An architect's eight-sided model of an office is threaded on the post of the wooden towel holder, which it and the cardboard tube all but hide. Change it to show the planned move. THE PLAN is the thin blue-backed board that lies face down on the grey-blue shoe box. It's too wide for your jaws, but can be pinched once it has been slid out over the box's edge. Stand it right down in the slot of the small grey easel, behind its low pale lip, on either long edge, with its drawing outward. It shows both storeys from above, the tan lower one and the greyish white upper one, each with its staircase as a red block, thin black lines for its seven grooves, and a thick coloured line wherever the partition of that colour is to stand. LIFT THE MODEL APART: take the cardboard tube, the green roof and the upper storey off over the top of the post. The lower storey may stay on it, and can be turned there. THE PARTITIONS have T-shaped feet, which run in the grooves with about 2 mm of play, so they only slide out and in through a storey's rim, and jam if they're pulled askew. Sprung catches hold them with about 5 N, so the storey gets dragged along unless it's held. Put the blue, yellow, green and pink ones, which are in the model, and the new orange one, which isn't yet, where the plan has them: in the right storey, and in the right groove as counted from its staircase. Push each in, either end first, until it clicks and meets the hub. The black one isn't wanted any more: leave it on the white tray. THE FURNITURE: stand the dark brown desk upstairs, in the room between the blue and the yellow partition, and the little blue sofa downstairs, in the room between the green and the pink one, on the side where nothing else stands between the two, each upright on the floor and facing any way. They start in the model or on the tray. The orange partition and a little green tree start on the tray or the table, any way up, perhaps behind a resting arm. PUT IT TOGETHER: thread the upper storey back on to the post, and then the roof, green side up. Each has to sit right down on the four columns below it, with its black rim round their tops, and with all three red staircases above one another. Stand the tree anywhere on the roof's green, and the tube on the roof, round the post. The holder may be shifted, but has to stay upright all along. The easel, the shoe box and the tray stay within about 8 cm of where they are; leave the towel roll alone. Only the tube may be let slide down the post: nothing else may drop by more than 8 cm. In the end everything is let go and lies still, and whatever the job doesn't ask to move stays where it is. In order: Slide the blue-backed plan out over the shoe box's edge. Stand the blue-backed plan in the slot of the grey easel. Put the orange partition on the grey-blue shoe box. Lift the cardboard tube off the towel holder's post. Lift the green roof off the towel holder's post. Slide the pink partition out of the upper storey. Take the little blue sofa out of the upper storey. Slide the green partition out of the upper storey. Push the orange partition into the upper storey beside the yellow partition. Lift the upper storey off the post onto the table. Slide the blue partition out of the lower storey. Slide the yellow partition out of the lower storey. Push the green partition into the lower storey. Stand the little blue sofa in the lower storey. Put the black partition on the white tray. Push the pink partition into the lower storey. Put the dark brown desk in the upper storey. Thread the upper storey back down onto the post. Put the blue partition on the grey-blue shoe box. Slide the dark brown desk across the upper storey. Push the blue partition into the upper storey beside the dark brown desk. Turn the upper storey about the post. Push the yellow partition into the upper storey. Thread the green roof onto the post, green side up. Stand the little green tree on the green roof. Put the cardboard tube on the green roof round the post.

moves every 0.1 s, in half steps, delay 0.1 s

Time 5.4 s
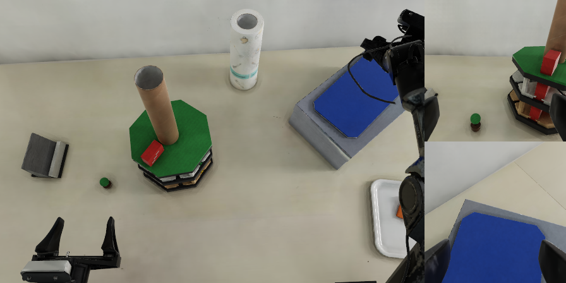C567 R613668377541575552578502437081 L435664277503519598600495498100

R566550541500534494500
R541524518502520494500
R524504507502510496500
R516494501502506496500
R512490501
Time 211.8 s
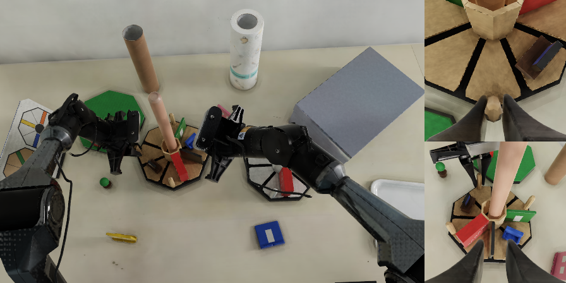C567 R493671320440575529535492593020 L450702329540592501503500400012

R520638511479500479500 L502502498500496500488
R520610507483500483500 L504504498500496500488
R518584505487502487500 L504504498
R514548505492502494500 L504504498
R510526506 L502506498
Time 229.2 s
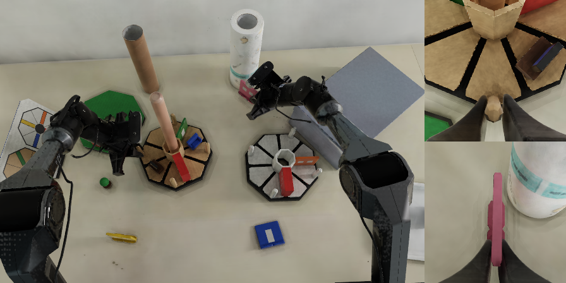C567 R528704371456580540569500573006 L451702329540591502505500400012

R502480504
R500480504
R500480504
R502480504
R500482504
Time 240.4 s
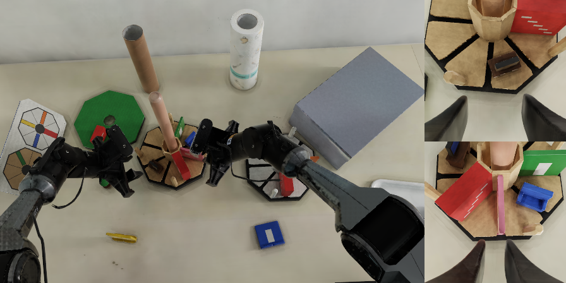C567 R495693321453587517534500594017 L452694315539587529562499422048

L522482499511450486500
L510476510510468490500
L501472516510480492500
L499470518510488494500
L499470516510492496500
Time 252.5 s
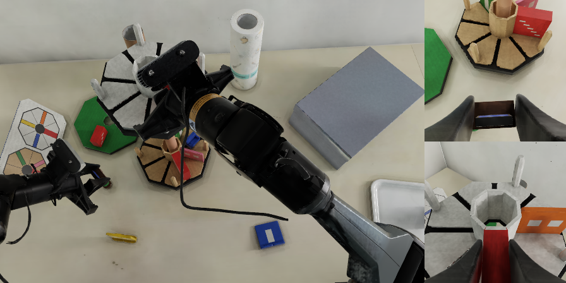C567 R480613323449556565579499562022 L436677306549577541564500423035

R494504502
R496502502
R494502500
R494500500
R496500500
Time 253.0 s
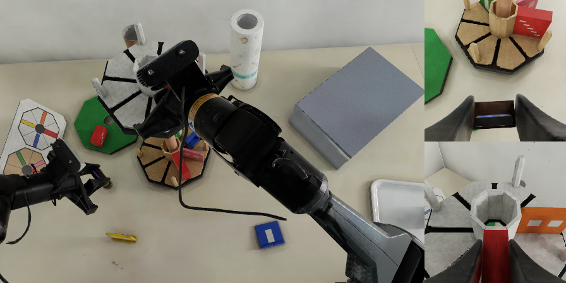C567 R480614324450556566579499561022 L436677306549577541564500423035

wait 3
R498498498
R498496498
R496496498500498502490
R498496500
R498504500
R496512500498500500490
R496530502
R498544500494504498490
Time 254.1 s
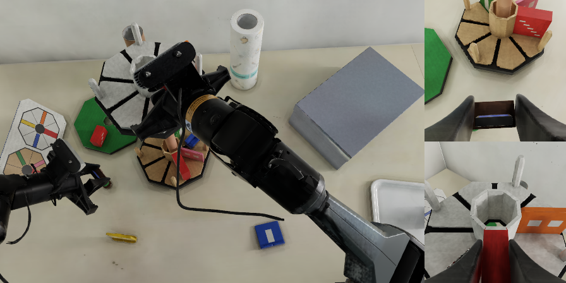C567 R479615324449556566579499561022 L436677306549577541564500423035

R498558500494504498490
R500558500494506498490
R498566500494506498490
R498574500494508498490
R498584500496508498490
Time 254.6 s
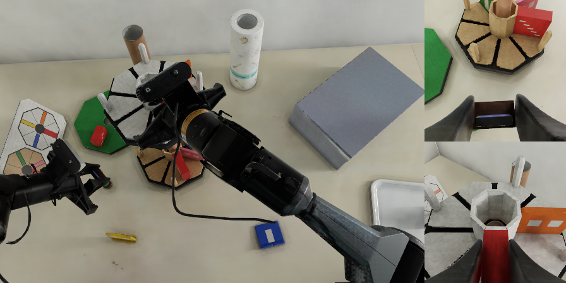C567 R478630324454561565581500558022 L436677306549577541564500423035

R500592500498508498490
R500592498500508500490
R500592498500510502490
R500590498502510502490
R498590498502510502490
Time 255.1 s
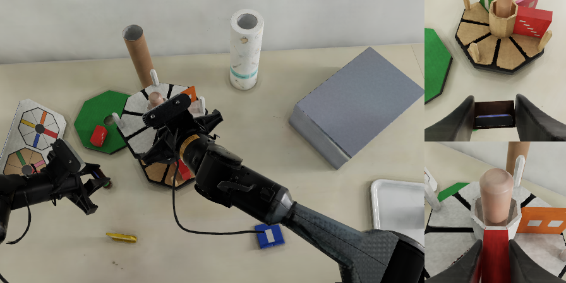C567 R477651324459562567585500553022 L436677306549577541564500423035

R496596498500510502490
R496604498498510500490
R498600498498510498490
R498594498498510498490
R500568498500506498490
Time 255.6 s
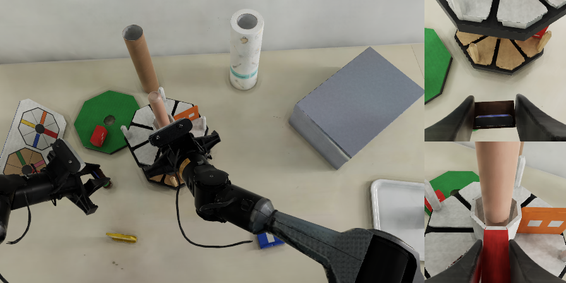C567 R476670323462561570588501547022 L436677306549577541564500423035

R504548500
R506526500
R506516500
R506510500
R508510500
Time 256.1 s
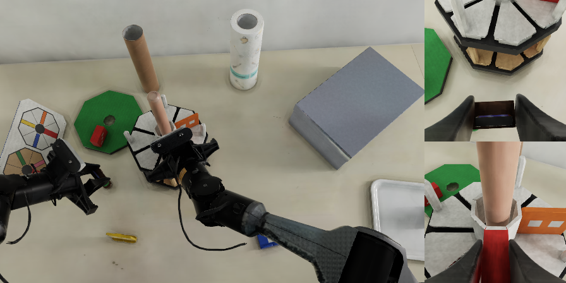C567 R476674323462560570589501547022 L436677306549577541564500423035

R508510500
R508510500
R506510500
R506508500
R506504500
R506502502
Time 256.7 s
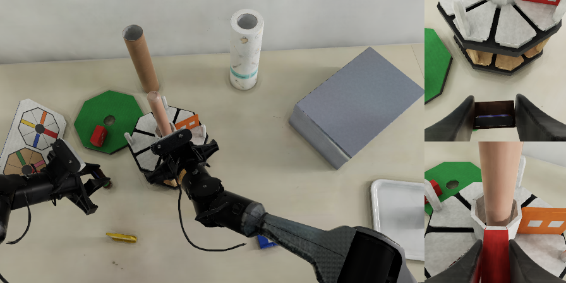C567 R476675323463561570588500547022 L436677306549577541564500423035

R506500502
R504500502
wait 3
R500500500
R500502498
R498506496
R498510494
R498514494
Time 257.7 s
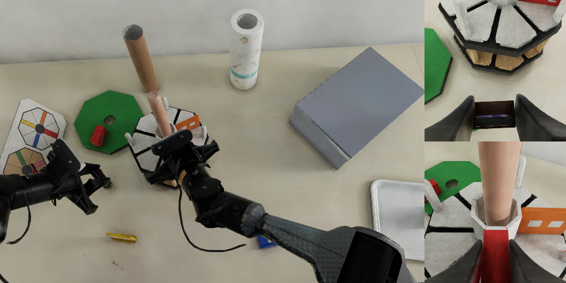C567 R476676322463561570589501546022 L436677306549577541564500423035

R498518496
R498522498
R498524500
R496522498
R496518498
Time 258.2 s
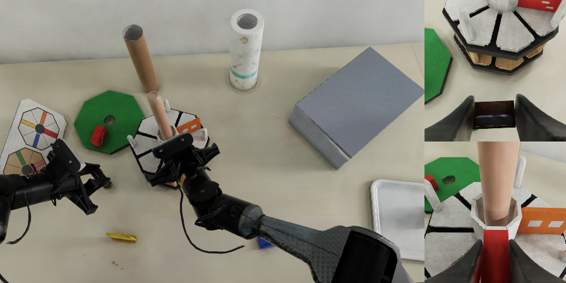C567 R476679322464561571589500546022 L436677306549577541564500423035

R496512498
R496508496
R496506496
R496506496
R496506496
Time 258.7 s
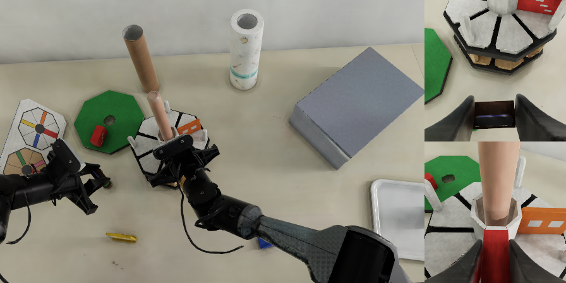C567 R476680323464560571589500546022 L436677306549577541564500423035

R496506496
R496504498
R498504498
R498504498
R498504498
R498504498
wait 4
R500502500500500500514
R500502500500500500508
R500502500498500500505
hold
R502496502
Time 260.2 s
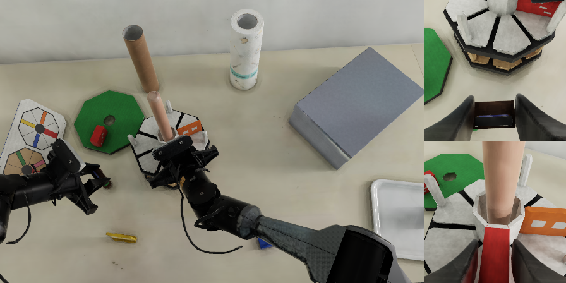C567 R476681322463561570589500546030 L436677306549577541564500423035

R502496502
R502496502
R500496502
R500494502
R502488498
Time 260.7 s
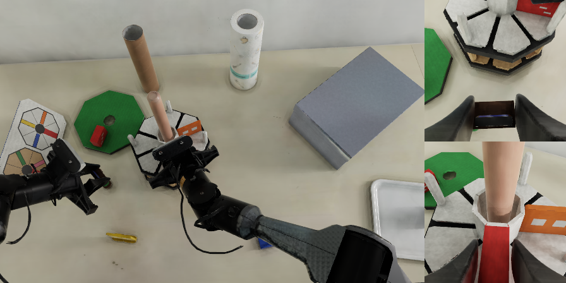C567 R476682322463562570589500546030 L436677306549577541564500423035

R502482496
R509462484
R515442473
R536438454498504500540
R557448441490506496540
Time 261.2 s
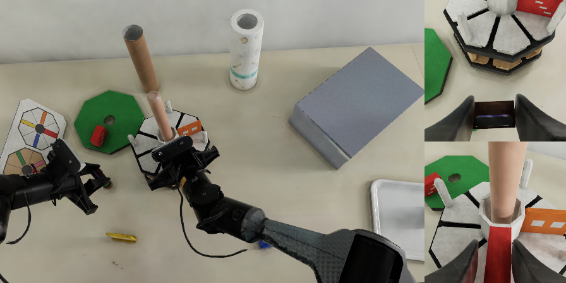C567 R477675318462561569588501547044 L436677306549577541564500423035

R589492432473514485537
R609528429457518476518
R623562428445520469506 L513490515498506500490
R626580426437520467500 L527480529498512500490
R625586432433520467500 L551460566498520504490
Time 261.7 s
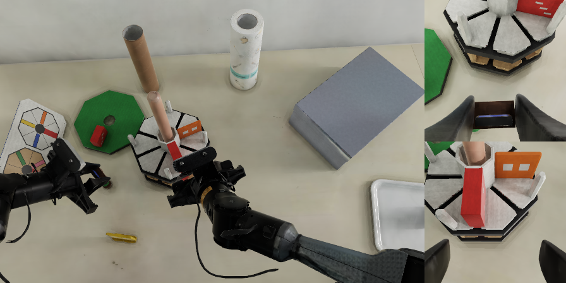C567 R496679303479583552593500537081 L437676308550577539563499422035

R621586433431518469500 L572448593500526508490
R619582433429516473500 L583460610497526514490
R617580431427514475500 L587476614497524516490
R617574429427514479500 L568500591491516516490
R617572427427514481500 L549514566489510514490
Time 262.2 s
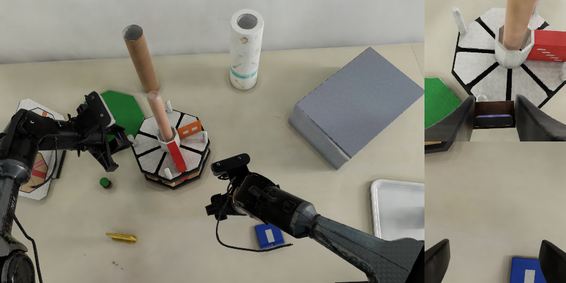C567 R519694291498600508596500526081 L453670330551581529547502412035

R597558436439510485500 L526512535492504508490
R579542446453508488500 L511506515496502504490
R546524464472504493500 L504498506
R525512479484504495500 L502494504
R515508487490502496500 L502492504
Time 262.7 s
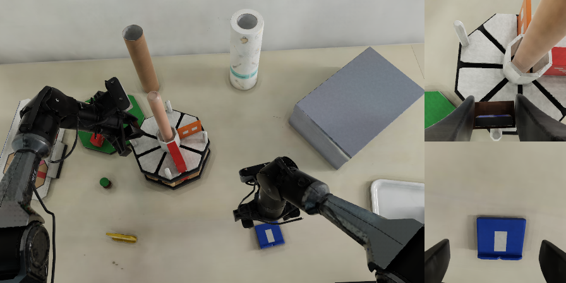C567 R532701283504598481598501522081 L455673334549584524546498411035

R513506489492502496500 L502494504
R513506489494502496500 L502494502
R512504491494502496500 L502496502
R510504492496502496500
R508504494
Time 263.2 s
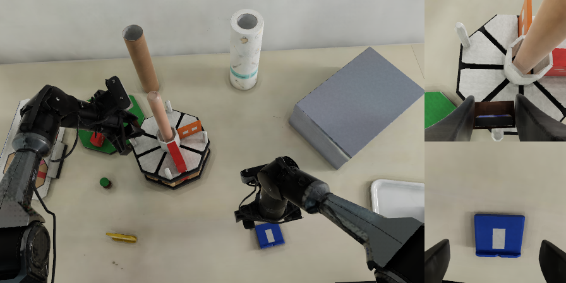C567 R533702282505598478598500522081 L456672334549584524545499411035

R504502496
hold
hold
hold
R502512496496500500500
R504522492492500498500
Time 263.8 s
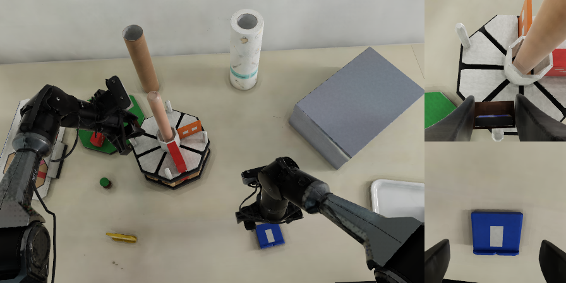C567 R533702282506597477598499521081 L456672334549584524545499411035

R507542484488500497500
R505554480486498497500
R501556482490498500500
R499550488
R496536494
